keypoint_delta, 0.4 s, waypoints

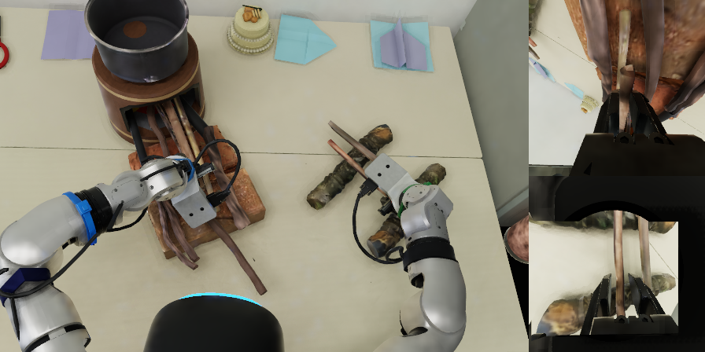R 300 798 371, -4 87 49, 69 -33 65, 25. L -68 752 383, 23 84 49, -84 42 -34, 11. Camera 847, 7 89 45, 100 -7 0

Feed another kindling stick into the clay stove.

R500500500517493514483510482 L486510528511493508493501500
